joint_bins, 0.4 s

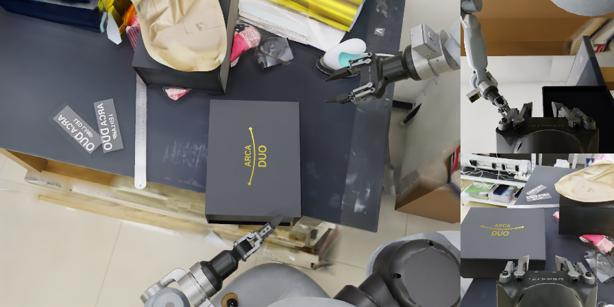R joints -151 28 113 106 47 -18 -67, 321 -451 231, 50 54 -68, 73 -68 0, 47. L joints 22 -49 74 -112 52 -4 -21, 193 -193 138, -7 -100 0, 0 0 -100, 35. Camera 150 -17 1091, 23 -20 -95, -66 -75 0

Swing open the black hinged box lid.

128 128 129 127 128 128 127 116 127 127 123 126 117 124 124 91
